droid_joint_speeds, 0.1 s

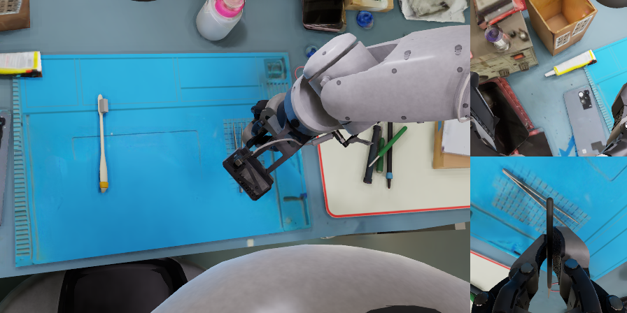R joints -153 70 120 -109 -42 -27 19, 296 -129 63, -9 10 -99, 77 64 0, 6. L joints 109 -79 -122 -134 51 -30 -61, 356 336 219, 78 -24 -58, -29 -96 -1, 121. Camera 141 191 852, 15 -33 -93, -6 -94 33

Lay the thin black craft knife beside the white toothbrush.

[-0.14, 0.45, 0.23, 0.21, -0.26, -0.26, -0.18, 1.00, 0.00, 0.00, 0.00, 0.00, 0.00, 0.00, 0.00, 0.00]
